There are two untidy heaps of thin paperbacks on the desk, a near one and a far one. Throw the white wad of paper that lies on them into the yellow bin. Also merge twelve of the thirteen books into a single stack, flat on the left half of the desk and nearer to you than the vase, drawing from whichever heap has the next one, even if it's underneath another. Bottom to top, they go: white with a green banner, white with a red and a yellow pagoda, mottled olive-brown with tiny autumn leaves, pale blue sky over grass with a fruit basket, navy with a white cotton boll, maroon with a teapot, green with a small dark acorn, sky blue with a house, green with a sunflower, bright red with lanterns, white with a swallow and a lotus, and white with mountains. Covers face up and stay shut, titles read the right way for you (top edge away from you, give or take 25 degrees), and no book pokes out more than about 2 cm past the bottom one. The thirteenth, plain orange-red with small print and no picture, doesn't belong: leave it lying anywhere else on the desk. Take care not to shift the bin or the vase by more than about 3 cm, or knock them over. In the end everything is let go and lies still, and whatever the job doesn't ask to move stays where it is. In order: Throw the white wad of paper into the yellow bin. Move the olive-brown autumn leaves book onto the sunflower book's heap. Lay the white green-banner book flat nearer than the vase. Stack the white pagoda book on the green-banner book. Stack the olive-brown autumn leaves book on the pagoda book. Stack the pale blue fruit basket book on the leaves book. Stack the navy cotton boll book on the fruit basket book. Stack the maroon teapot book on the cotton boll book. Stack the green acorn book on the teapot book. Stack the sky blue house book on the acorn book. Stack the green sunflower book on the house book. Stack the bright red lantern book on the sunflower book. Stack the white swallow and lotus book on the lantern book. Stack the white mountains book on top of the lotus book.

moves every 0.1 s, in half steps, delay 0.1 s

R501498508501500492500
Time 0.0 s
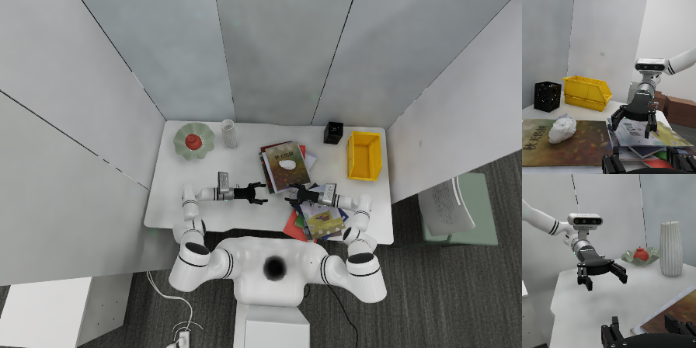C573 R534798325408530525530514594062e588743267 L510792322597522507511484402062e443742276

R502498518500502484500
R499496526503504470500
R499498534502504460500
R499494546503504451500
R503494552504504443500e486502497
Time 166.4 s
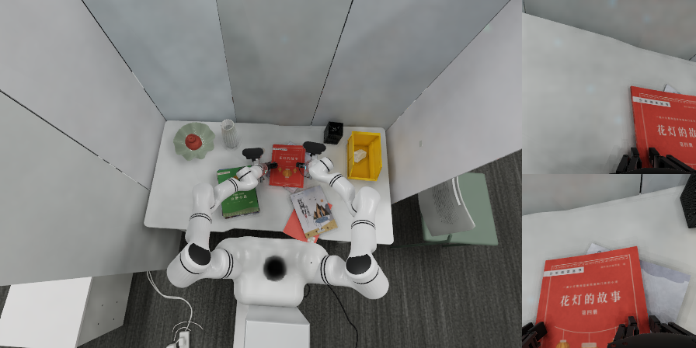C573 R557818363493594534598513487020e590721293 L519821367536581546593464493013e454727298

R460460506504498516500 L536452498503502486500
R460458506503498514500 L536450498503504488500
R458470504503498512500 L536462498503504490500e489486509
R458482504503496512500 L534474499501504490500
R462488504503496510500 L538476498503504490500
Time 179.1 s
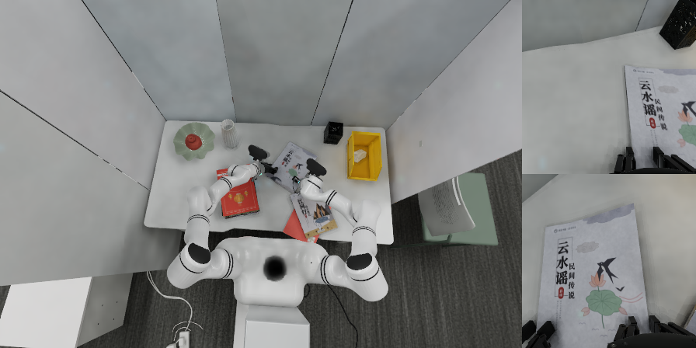C573 R552822342498595531580520443020e593729284 L521822363547581535581476447025e452730295

R469468529507470511500 L517478474500480496500
R467474536507458511500 L515484470500466496500e483524474
R472480539507454511500 L516488464504462498500
R474482539505450512500 L522490462504458496500
R476486537505454510500 L526494461501460494500
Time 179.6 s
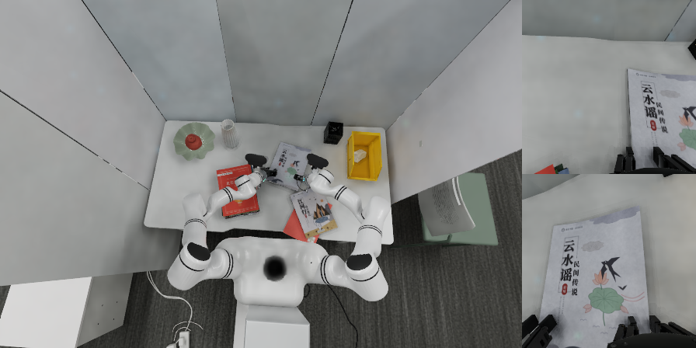C573 R553819346487595528594521472021e598725286 L518819358534581548594476475026e448735290

R475488535505458510500e489492513 L530496461501464494500
R470494525503470510500e483502508 L531500469501474494500e526500503
R469502515501484510500 L530502479501488494500
R473500507500490504500 L512496497502498500500
R484496506502498500500 L502496498502502504500e499480528
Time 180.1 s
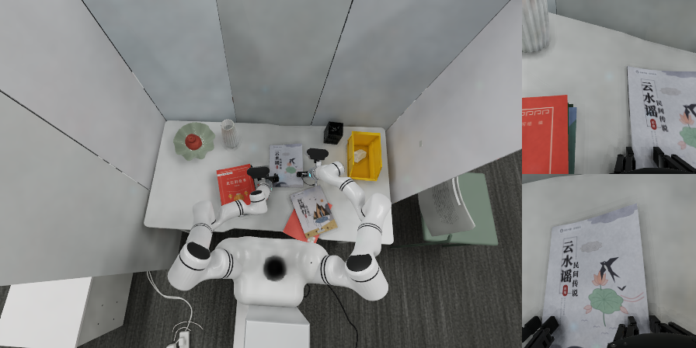C573 R555820351478595524597522499021e597723288 L518821352519581556597475502026e455739285

R500496504502498496500 L494496499501504506500e497478530
R513498505501498492500 L486494503501504508500
R512484521503498494500 L484482520
R507472533506498495500 L487474531496502500500e488460543
R501472550514502495500 L493476553489504493500e486446556
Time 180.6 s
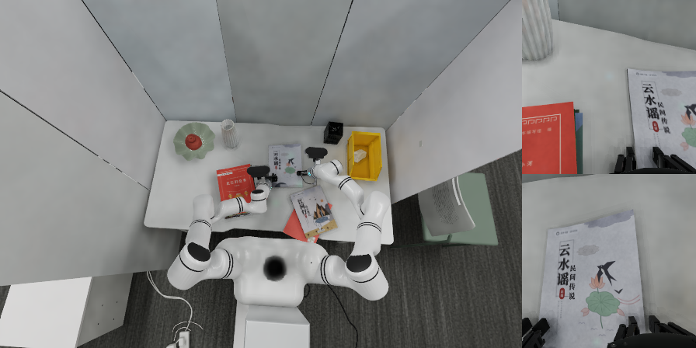C573 R556818354482595525598519500019e596721290 L515820353517582555598480501024e454735291

R498480559519502492500 L493486565485506489500
R495488553519500494500 L492494559485502489500
R492496543516500496500 L499498546487500489500
R498502522508500497500 L505498526493500493500
R495500507 L503496510
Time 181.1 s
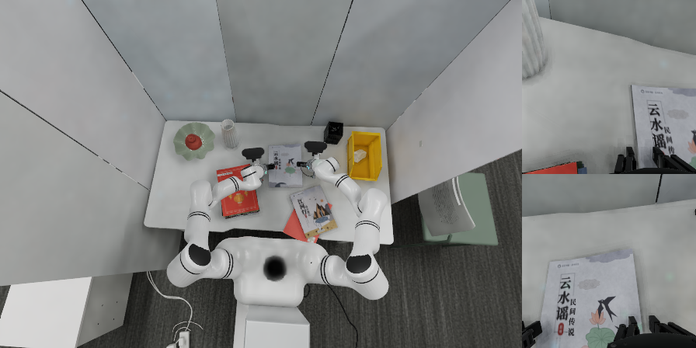C573 R556815365486592537599515500019e594720292 L514819364524587544597474499024e453725300

R496498502 L504498502
hold
hold
L504498500
L504498500
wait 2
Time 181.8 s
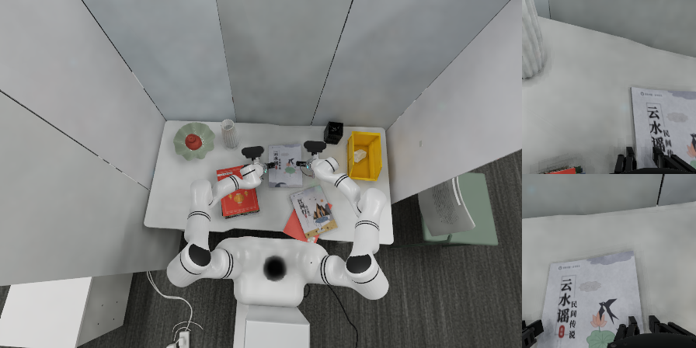C573 R556815366487592538599515500019e593720292 L514818365525587544596473500024e454724300

hold
R500506500 L500504500502500500493
R500510498 L500510500502500500493
R500512498 L500514496500500500495
R500514498 L500514496
R502514498 L500516496
R500514496500500500500 L500516496
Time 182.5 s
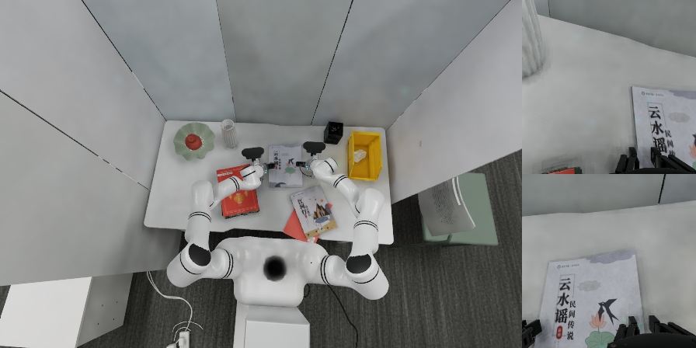C573 R556817366487591538599514501019e592721292 L514820366525586545596472500018e454725300

R502512496 L500514496
R502514496 L500512496
R504512498 L500510498
R502510496 L500508498
R502508498 L502508498
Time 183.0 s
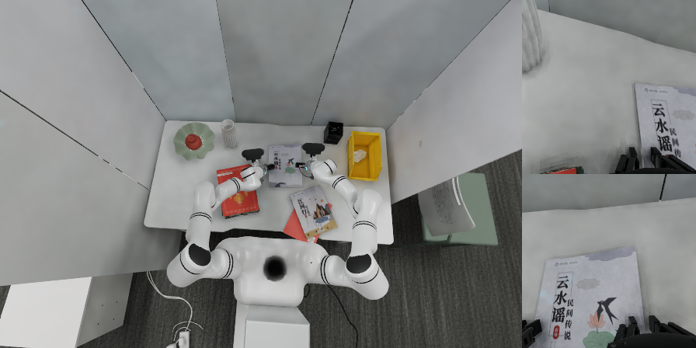C573 R556819366487591538599514501019e591722291 L514823365525586545596472500018e456726299

R502508498 L502506498
R500506498 L502506498
R500500500 L500500500
L500500500
L498498500
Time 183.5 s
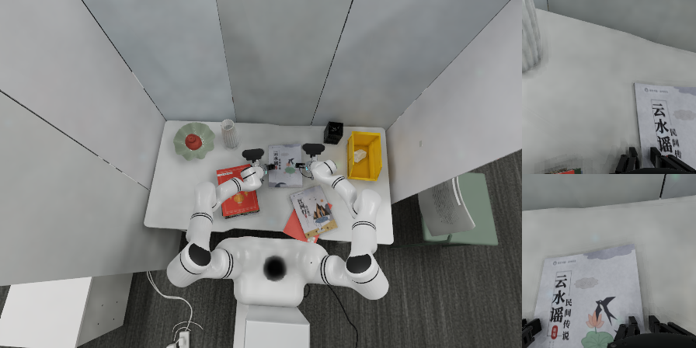C573 R556820366487591538599514501019e591723291 L514823366525586545596472500017e457727299

hold
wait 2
R502502500
R502504500
R500506500
R498506498
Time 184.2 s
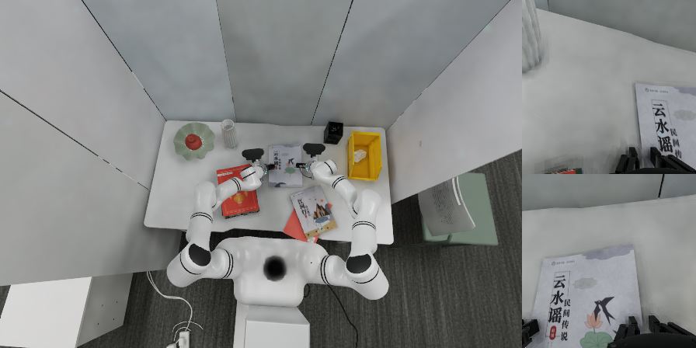C573 R556821366487592538599514501019e591723291 L514823366525586544596472500017e457726299

R500500500
hold
hold
hold
R494502497 L506502497
R487502495 L512504495
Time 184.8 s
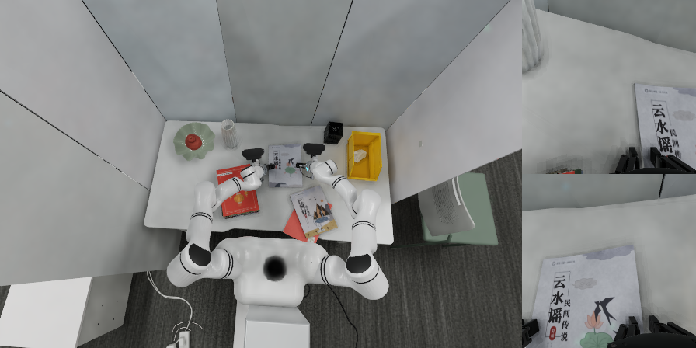C573 R556821366487591538599514500018e590723291 L514823366525586544596472500017e457726299

R483502496 L516502494
R479504494 L519500494500500498500
R477502494500498504500 L522498496502500496500
R475502494499498506500 L524496498501502494500
R469500495499500508500 L528494497499502492500
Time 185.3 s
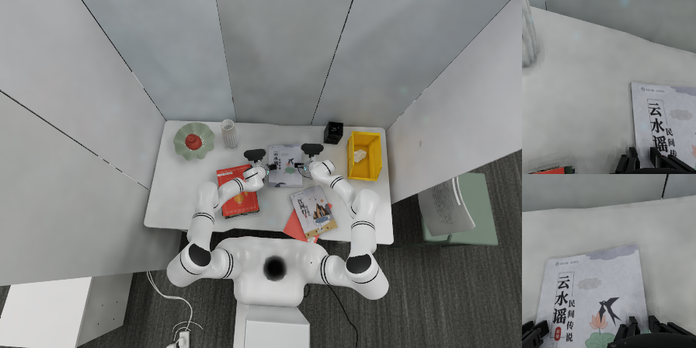C573 R554821366487591539599514500018e590723292 L516823365524586545596472501017e458727299

R463500496499500510500 L534492499499502490500
R459496494499498510500 L538486496501502488500
R455492493499498514500 L542482496503502486500
R457482492499498514500 L540472496501504486500e487490509
R459472494499498514500 L540462496501504486500e481484512
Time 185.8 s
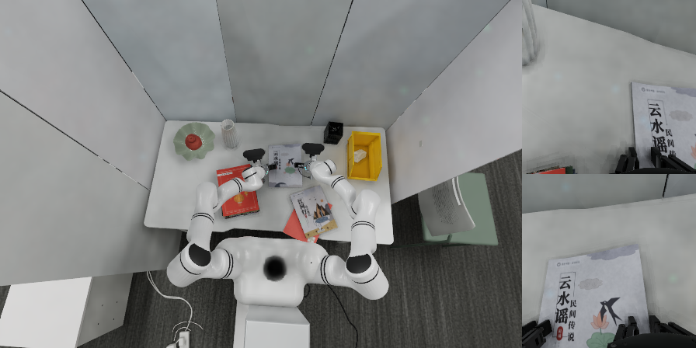C573 R554820365485591538599516500020e590723291 L516823365526586544595470502018e457727299

R462462500501498514500 L540452502503504486500
R462460500501500514500 L540450498503506486500
R460470500501498512500 L538464496503504488500
R460482502503498510500 L538478496503502490500
R458490500503498510500 L538486494501504490500
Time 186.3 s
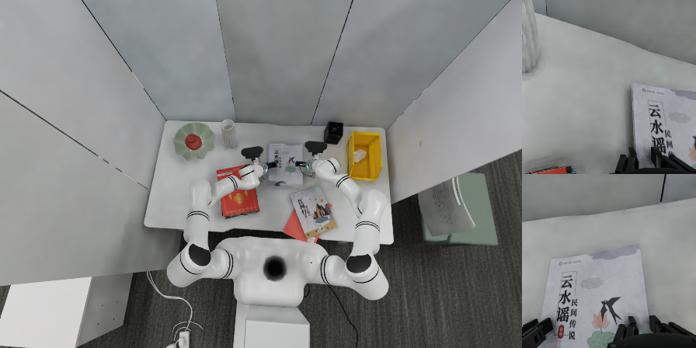C573 R554815365482591538598519499021e594721291 L516817366529585545594467502019e453724301

R460492500503496510500 L539486492501506490500
R460490500501496510500 L540484494501504490500
R460490500501498510500 L540484496501504490500
R462490500501498510500 L542484496501504490500
R460490502503498508500 L540484498501504490500
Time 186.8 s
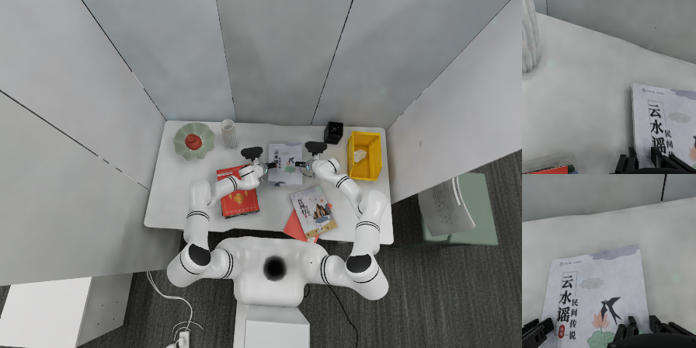C573 R554815365482591537598520499021e595721291 L516817365529585545594467502019e452724300

R462490502503498508500 L542482498503504490500
R462490502503496508500 L542482496503504490500
R460490502503496508500 L542484494501504492500
R460490502503496510500 L542486494501504490500
R460490502503496510500 L542484494501504490500
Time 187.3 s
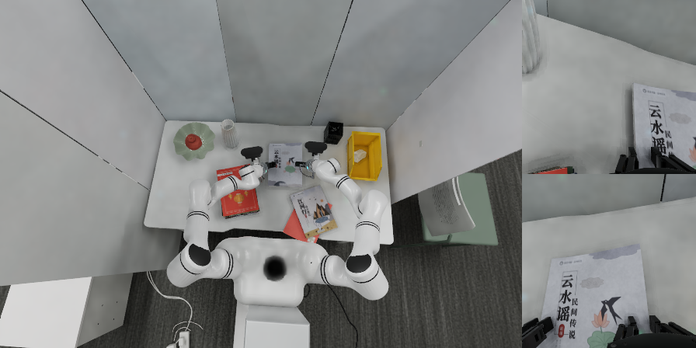C573 R554815365482591538598520499021e595721291 L516817366529585545594467502019e452724301

R458480500501498510500 L537476492501504490500
R456470499501498510500 L535466490501504490500
R447454497503496510500 L527450489501504490500
R443442496503496510500 L523440488501504492500
R437432492503494510500 L514428484503502492500
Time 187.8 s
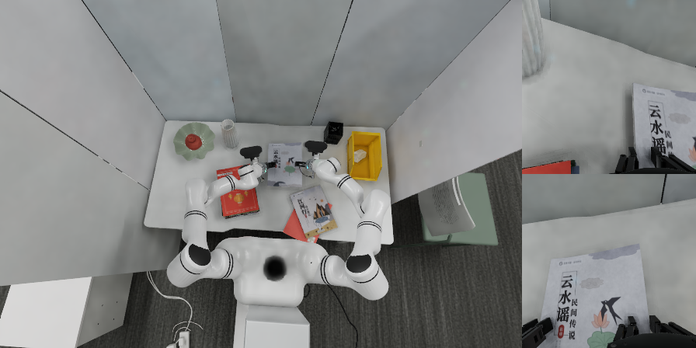C573 R553811364482591537598520498021e596719291 L515812364528585545594467503019e448722301

R431424491503492510500 L508422481503502492500
R414428483503490510500 L493428473501502492500
R403434476503490510500 L480434466501500492500e440492484
R382456464503488512500e473510507 L461456454501498492500e428508465
R369476455503486512500e458524504 L446474445501496492500
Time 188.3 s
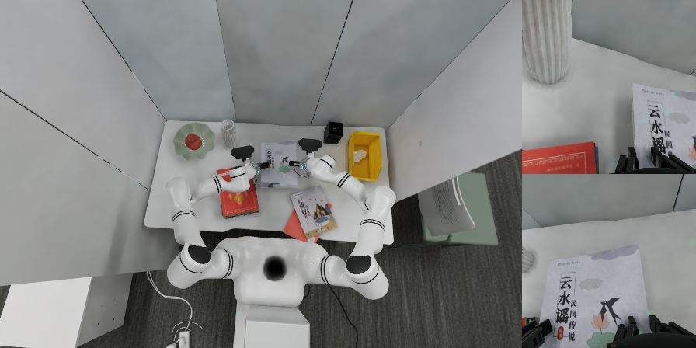C573 R543797359481591537598520501021e597715293 L505799358526585546595468505019e435718299

R355490440501486514500 L433486438499496494500
R355490438499484514500 L434486440502496496500
R355490438499484512500 L434488440502496496500e428508425
R355488437499484512500 L432488441501496494500e431506417
R357488438501484514500e432524499 L436488444501494494500
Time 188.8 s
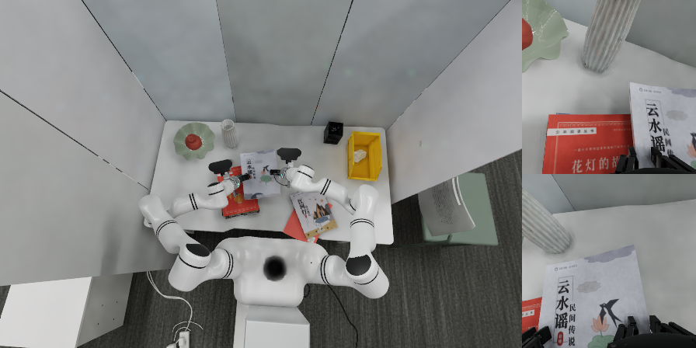C573 R519797348477591535597522507021e586720295 L482798343522586547595470512019e416719284

R365488439499484514500e433520497 L442488448501496494500
R380492444499486512500 L456488458503498494500
R390492449499488512500 L466490465503498494500
R409500457499490510500 L485496473503500492500e478496442
R422508462499490510500 L496502482503502492500e487504449
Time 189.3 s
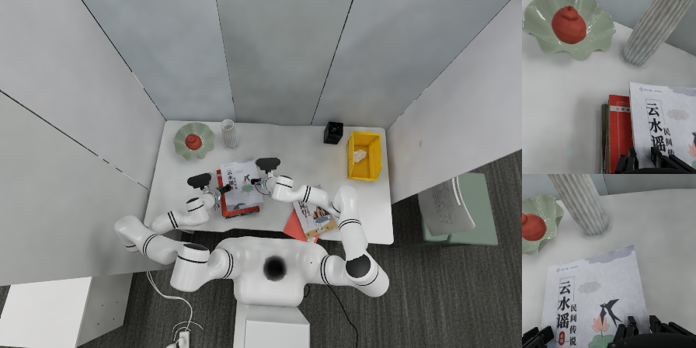C573 R500798339472590534596525513021e573723295 L463799331517587547594472518019e403715268

R439512472499492510500e478494502 L515508490503502490500
R450512479499494510500e488490505 L526510499503502490500
R459508488499494510500 L535510504503504490500
R461508490499496512500 L537512504503506490500
R460502484499496512500 L536502502503504492500
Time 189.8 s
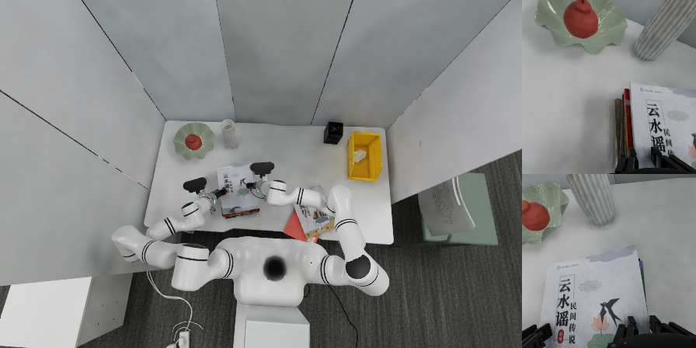C573 R495803336472590533596524515021e569722295 L458803328516587547594472519019e402717260

R460494484499496510500e496496502 L536492502503504492500e507514493
R460490486499494510500e494494505 L537488504503504490500
R461486488499494510500 L537488504503504490500
R462486486499496512500 L537488504503504490500
R462486486499496512500 L539488504503504490500
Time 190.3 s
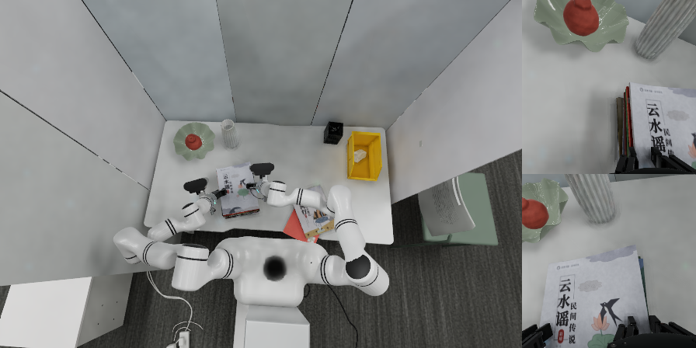C573 R494805336472590533596524515021e569722295 L458805328516587547594473519019e403718259

R462488486499494510500 L539488504503504490500
R460488486499494510500 L537486504503504490500
R460488486499496510500 L537486504503504490500
R473488491499496510519 L524488504503504490510
R485490493499494510519 L512490501505504491510
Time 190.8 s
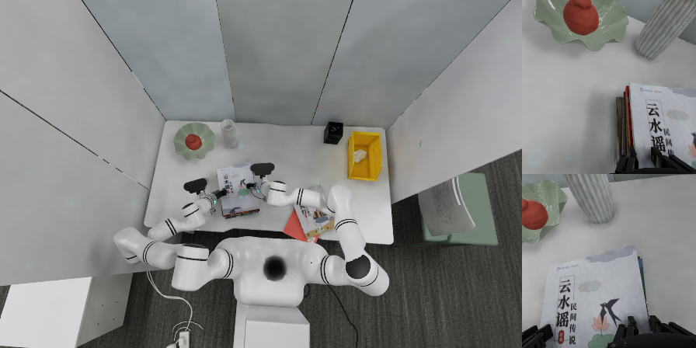C573 R494805336472590533596525515025e569722295 L458805328517587547594472519021e403718259

R500492498499496510511 L496494498503502494506
R519500504 L482498498
R521484506e523482512 L480482498
R514466503e518472518 L484462500
R536450498498496498500 L525448491496500500500
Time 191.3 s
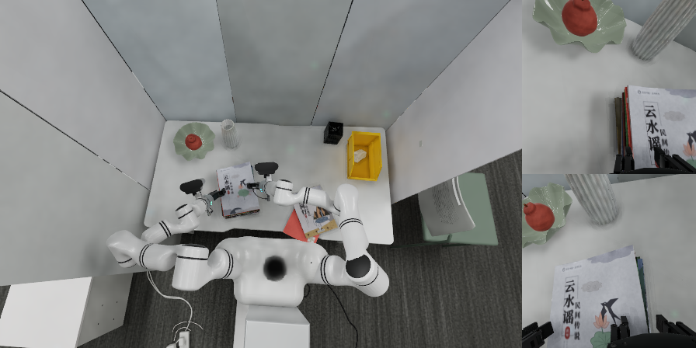C573 R496803335467589532594530516040e574722295 L457803327521585548593468517029e400714256

R565448489494494497500 L556446482490500501500e514516537
R599470484491496493500 L600464476488502497500e545558562
R616492478489494493500 L619490466482500498500
R624508473487494491500e595500468 L635498462479502496500
R624512473487496493500e588502459 L637494466481504496500e615572587
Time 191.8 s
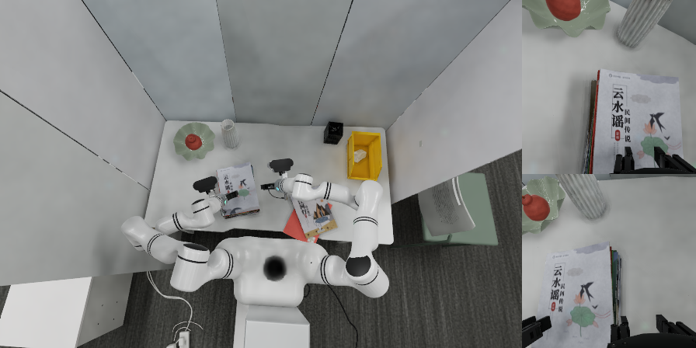C573 R515794330468592523594527522040e592713296 L475795321520591537593470523029e410722270

R619522466487496493500 L635496462482502498500e630566571
R622526469487496493500 L639496460481500496500
R618532472487494493500 L639496460481502496500
R620538470487496493500 L635496460481502496500
R619542468487496493500e551506447 L635496460481504496500
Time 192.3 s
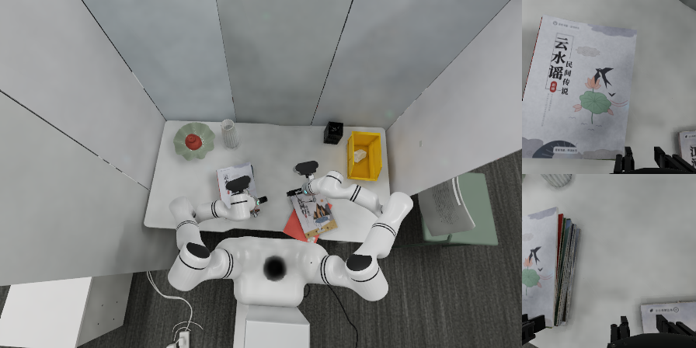C573 R544799323472595511593524527040e611712286 L506795312520596522592474529029e441733288

R619542468485496493500e543510447 L632496458479502496500
R617546464485496493500 L632498456480502498500
R615546464487496493500 L632502454480502498500
R601542469489496493500 L619534460483502496500e587472507
R586540473489498495500 L601564466486502497500e564460518
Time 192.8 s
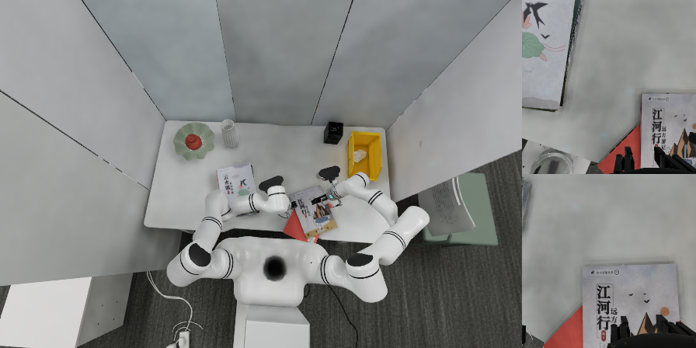C573 R573810315478597499592522532040e620712275 L538797303521598504592478534029e470731293

R554528482492500497500 L564576481492500499500
R535520486 L543574492498502496500
R513510493498498500500 L521556494
R507508493 L516532498
R500504496 L510512499
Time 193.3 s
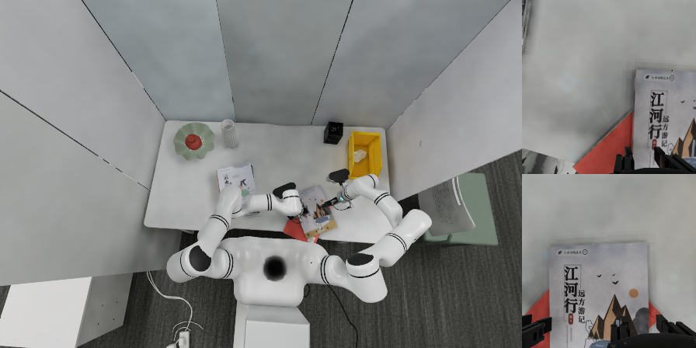C573 R584815312480598494592521533040e622713273 L550814298522598498592480534029e479725295

R500504496 L504502500
R500504496
R500504496
R498502496
R498502496
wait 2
R498504498 L500506502
R500508500 L500510502
R500510500500500498500 L500512500
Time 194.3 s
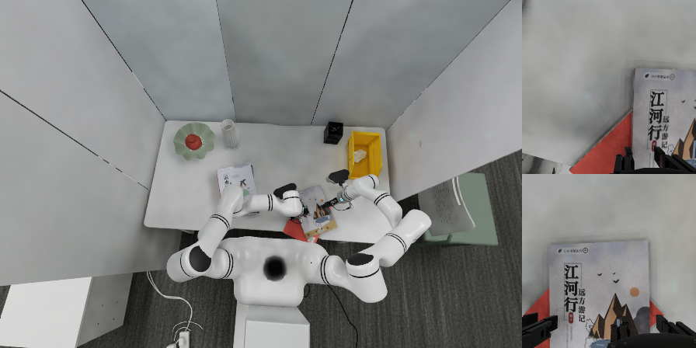C573 R584816311480598494592521533040e621713273 L551815299523597499592479534029e480725295

R502510500 L502512498498500498500e499486512
R500508502 L502512498e499484512
R500508504502500498500 L501508506500500498500
R500508502 L500510502
R498508502502500498500 L498512500500500498500
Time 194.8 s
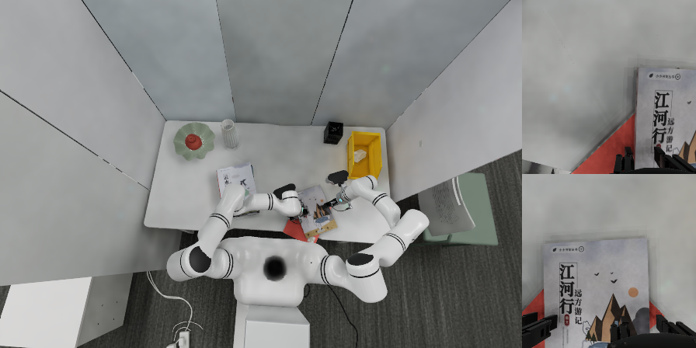C573 R584818311481598494593520532040e621714273 L551819299524597498591478534029e480723297

R498508502 L500512498e499490508
R498508500 L500512498e503486510
R500508500 L502508504502500498500
R502508500 L500508502
R502506500 L500506500
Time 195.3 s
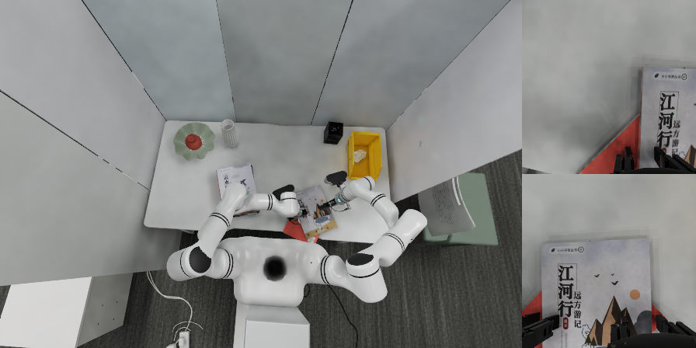C573 R584820311482598494593519532040e620715273 L550821298525597498591477534029e480722298

R500500500 L500500500
R500500500
L500498500
hold
L498502500
